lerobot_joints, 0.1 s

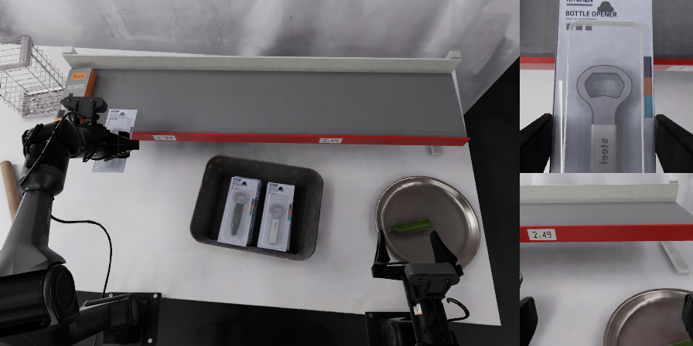R joints 1 2 0 1 15 0, 184 -282 179, 98 7 -20, 7 -100 1, 98. L joints 13 83 -64 -9 49 16, 347 361 188, 44 2 -90, 4 -100 0, 68. Camera 1 -5 881, 40 4 -92, 7 -100 -1
{"right_j1.pos": 1.1, "right_j2.pos": 1.8, "right_j3.pos": 0.0, "right_j4.pos": 0.8, "right_j5.pos": 15.1, "right_j6.pos": 0.0, "right_grip.pos": 100, "left_j1.pos": 12.5, "left_j2.pos": 83.5, "left_j3.pos": -63.6, "left_j4.pos": -9.1, "left_j5.pos": 49.1, "left_j6.pos": 16.0, "left_grip.pos": 69}

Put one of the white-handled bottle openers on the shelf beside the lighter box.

{"right_j1.pos": 1.1, "right_j2.pos": 1.8, "right_j3.pos": 0.0, "right_j4.pos": 0.8, "right_j5.pos": 15.1, "right_j6.pos": 0.0, "right_grip.pos": 100, "left_j1.pos": 17.4, "left_j2.pos": 89.3, "left_j3.pos": -70.1, "left_j4.pos": -12.4, "left_j5.pos": 49.2, "left_j6.pos": 22.3, "left_grip.pos": 62}
